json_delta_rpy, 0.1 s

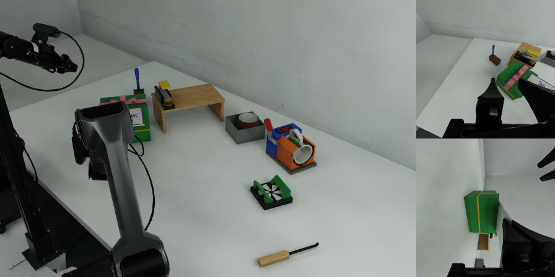R 252 177 117, 63 78 -6, 3 5 100, 4. L 248 360 258, 79 22 -57, 25 -97 -3, 49. Camera -274 -748 738, 60 59 -54, 70 -71 -1

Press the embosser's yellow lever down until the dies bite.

{"right": {"position": {"x": 0.8, "y": 1.8, "z": -0.2}, "grip": 0.00}, "left": {"grip": 0.50}}
